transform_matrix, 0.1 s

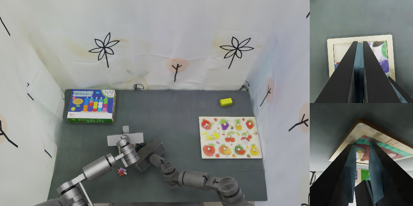R 449 86 24, 53 49 -70, -67 74 1, 13. L 493 130 57, 42 5 -91, 9 -100 -1, 0. Camera 19 -17 1295, 47 1 -88, -1 -100 -2
right matrix: -0.521 -0.673 0.525 0.449 -0.463 0.740 0.489 0.086 -0.717 0.012 -0.697 0.024; gripper: 0.013
left matrix: 0.902 0.091 0.422 0.493 0.079 -0.996 0.045 0.130 0.424 -0.007 -0.906 0.057; gripper: 0.000

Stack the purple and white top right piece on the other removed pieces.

right matrix: -0.520 -0.673 0.526 0.449 -0.463 0.740 0.488 0.085 -0.718 0.010 -0.696 0.024; gripper: 0.014
left matrix: 0.897 0.118 0.425 0.501 0.105 -0.993 0.055 0.123 0.429 -0.005 -0.903 0.051
